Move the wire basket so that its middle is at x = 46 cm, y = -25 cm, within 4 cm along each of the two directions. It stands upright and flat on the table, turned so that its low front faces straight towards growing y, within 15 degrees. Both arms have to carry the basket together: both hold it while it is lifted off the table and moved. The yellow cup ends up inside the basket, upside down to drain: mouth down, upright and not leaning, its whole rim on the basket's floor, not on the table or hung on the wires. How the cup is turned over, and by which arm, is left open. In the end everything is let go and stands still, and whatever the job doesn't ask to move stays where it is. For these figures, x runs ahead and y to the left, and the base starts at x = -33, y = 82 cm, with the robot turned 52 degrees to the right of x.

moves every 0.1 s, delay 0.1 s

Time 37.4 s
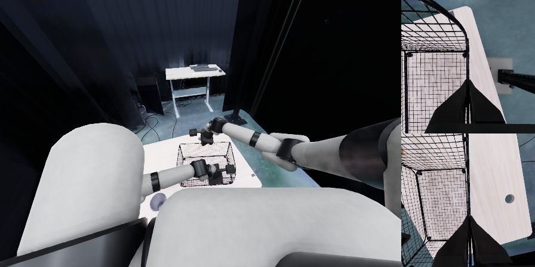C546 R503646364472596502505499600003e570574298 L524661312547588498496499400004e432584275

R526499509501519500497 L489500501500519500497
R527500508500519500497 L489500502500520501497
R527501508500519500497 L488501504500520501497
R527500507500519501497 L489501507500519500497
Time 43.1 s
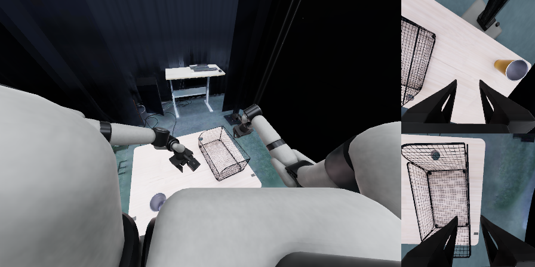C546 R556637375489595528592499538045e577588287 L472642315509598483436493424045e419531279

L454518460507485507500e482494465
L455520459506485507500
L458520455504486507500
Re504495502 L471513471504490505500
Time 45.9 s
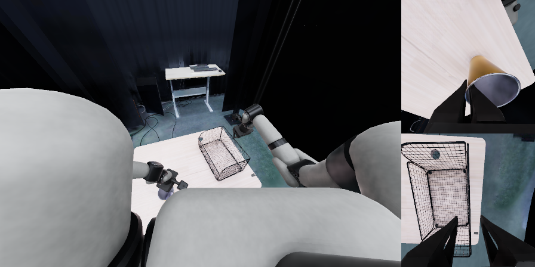C546 R556637375489595528592499538045e579587287 L455668307498600497459496409005e417545276

hold
L500495501
L500490501
L499483500
L498478499
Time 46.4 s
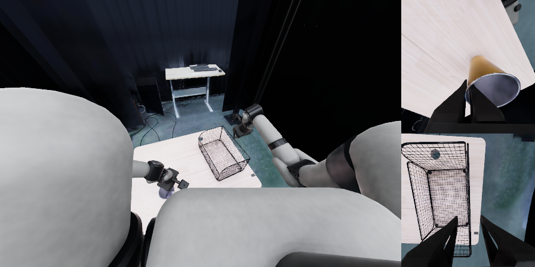C546 R556637375489595528592499538045e579587287 L456665308499600498458498409005e417544276

L496482497
L496486498
L497492498
L497496497
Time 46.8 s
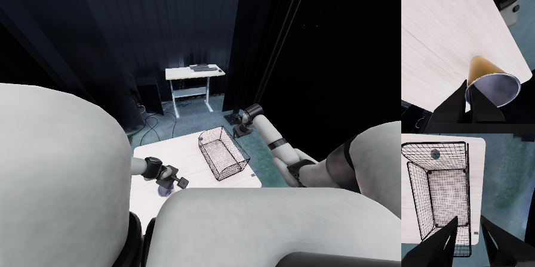C546 R556637375489595528592499538045e579587287 L456660308499600498457498410005e416540275

L498498496
L498498496
L498498496
L498498496
L498498498
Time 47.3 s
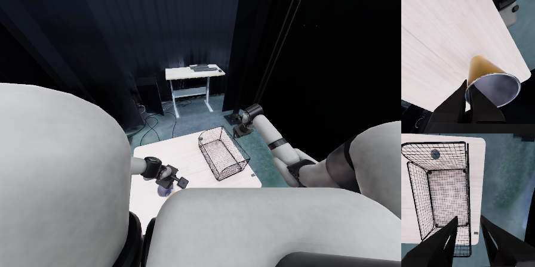C546 R556637375489595528592499538045e579587287 L456659308499600498458497409005e416539274

L499499499
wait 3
R500498500500499501507 L502493501500500497496
R500496499500498502507 L505487504500499495496
R500490496499495506514 L515480513502499487496
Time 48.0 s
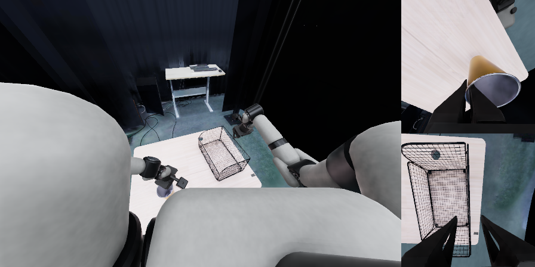C546 R556637374487595527592501540053e582586286 L457657307504600496459498409005e415537273

R497485493499492510511 L524475522503498479496
R499480492500490512515 L528474527504497474496
R498479490499489513511 L529476527504496472496
R501479490499489513515 L528480525504496472496
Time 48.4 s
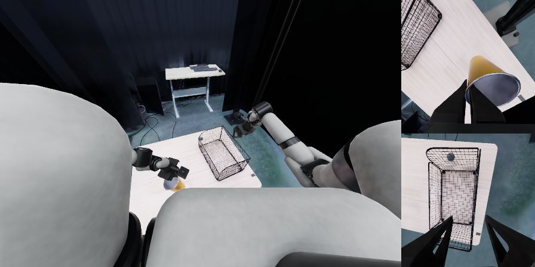C546 R554630370466592522583518553072e590580284 L469646318540591500465516408005e413536271

R501477492500489513511 L530481523503497471496
R501478490499489513515e527474493 L532479524503497470496
R500479489499488513511e524473494 L534479525503496470496
R502478490499489512506 L537478524503496469496
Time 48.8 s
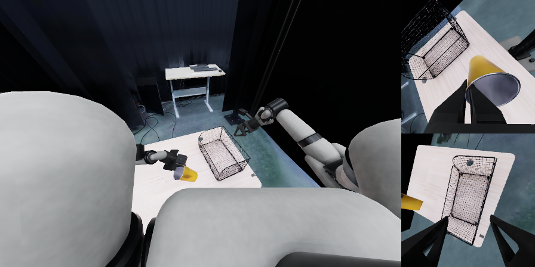C546 R553622368448584516570531565088e599574281 L479638326570571505477530407005e413542272

R501482488498489513500 L536478524503497469496
R499481488498489514500 L535478524503497470496
R502480489498489513500 L536478524503497470496
R501478490499489513500 L537478523502497469496
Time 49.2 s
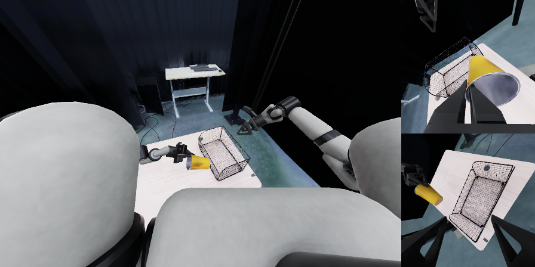C546 R552615363431572504551544574089e604568279 L492629337593535512496540408005e418557277

R500478490499489513500 L537478522502497469496
R500479489498489514500 L537478521502497469496e532554505
R501479489498489514500 L537477521502498469496e540554505
R500479490499489513500 L536477521502498469496
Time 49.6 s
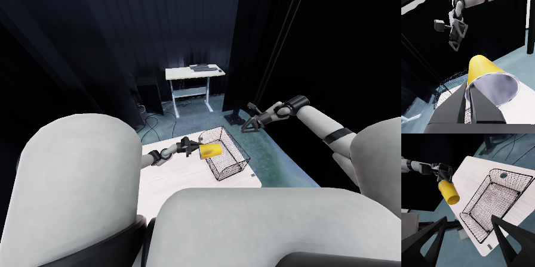C546 R552606358418556489526554580089e606564279 L506619349598489516520539410005e432578281

R498479490499489513500 L537477521503497470496
R494485491499492510500e502487503 L536477518503497476496
R490492492499494508500e502487503 L535479513502498482496
R490498494499497503500 L524484509501499490496
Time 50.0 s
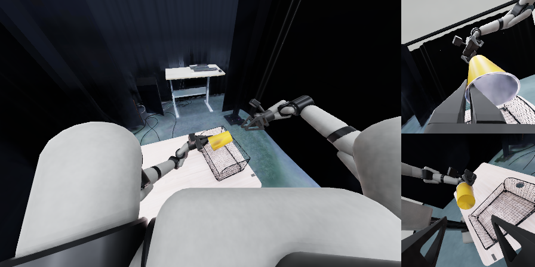C546 R549601355413545480510557582089e607562279 L518613355591462518532534411005e446590283

R493501497 L515488506501499495496
R495501498 L506495503
R496500497 L503497502
R497500498 L501497502
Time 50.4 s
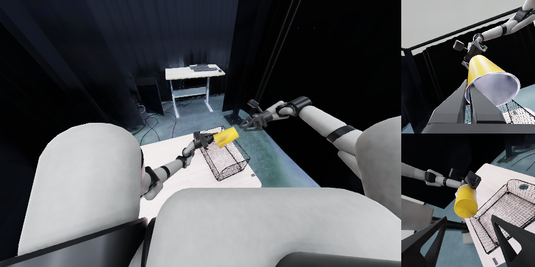C546 R549601355413544480510557582089e607561279 L522611356589458518533533411005e451592284

R497500498 L500497502
R497500498 L500497502
R498500498 L500497502
R498500498 L500497502
L500498501
L499498501
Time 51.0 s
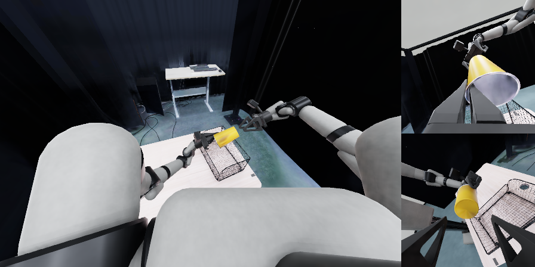C546 R548601354413544479510557581089e607561279 L522610356589458518533533412005e452592284

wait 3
R496501497
R492503495
R485507490
R481512487
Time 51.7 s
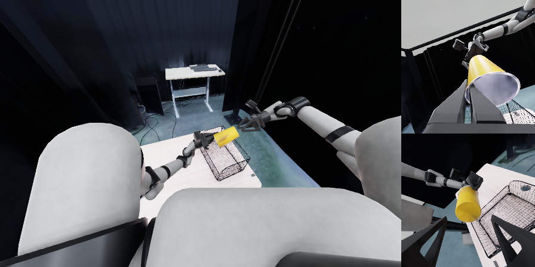C546 R544602353413544480510556582089e607562279 L522610356589458518534533412005e452592284

R479513488e500501497
R481512491e499501500
R488506496
R492500501
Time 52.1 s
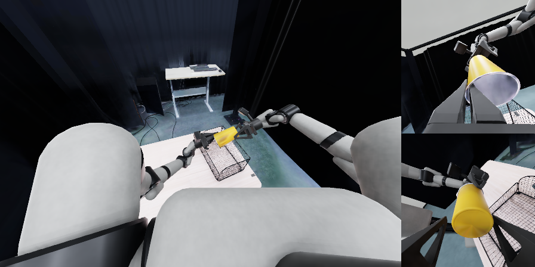C546 R536608348413544479510558581089e607564278 L522610356589458518534533412005e452592284

R496500500501500500460
R498498501501500500460
R500498501501500500460
R499497500501499501460
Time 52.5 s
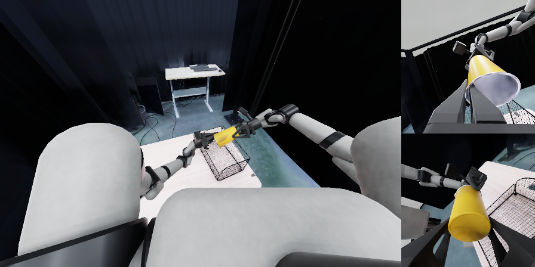C546 R536608349413546480511557581065e606564278 L522610356589458518534533412005e452592284

R499497500500499501460
R499498499500499500460
R499497499
R499497499
R499497499
R499498499
R499498499
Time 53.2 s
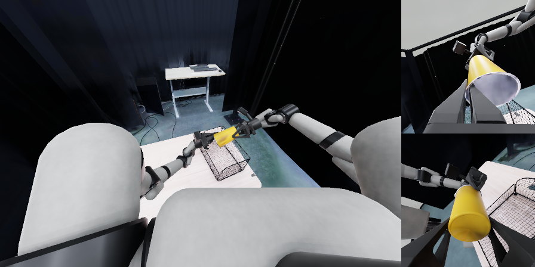C546 R536608349413546480511557582065e606564278 L522610356589458518534533412005e452592284

R500498499
R500498499
R499498499
R499498499
R500498499
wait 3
R499498500 L500500500499500500531
L500500500499500500531
L501499500500500500523
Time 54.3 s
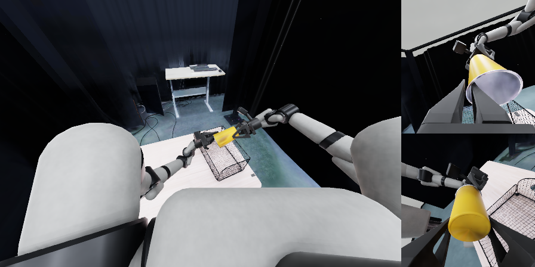C546 R535607348413544478508557582065e606564278 L522610356589458518534533412032e452592284

R503503504 L501498500500500500505
R503503504
R502502503
R502501502
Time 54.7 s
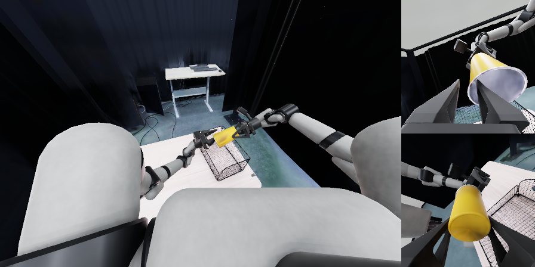C546 R535607348413545479509557582065e606564278 L521610356589457519535533412034e452592284

R503500502 L494502498
R505499502 L488505497
R505504502502500494490 L475512493
R505509503503500488490 L465517490
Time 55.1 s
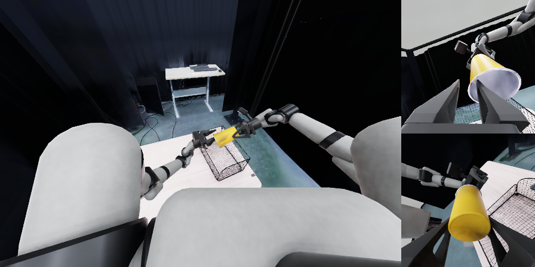C546 R536608349414546479511557582065e606563278 L517611356589457518534533412034e451593283

R501517504505499480490 L462521489
R497523504507499475490 L466519489
R495523505509499473490 L479511491
R497521507509498473490 L490507494
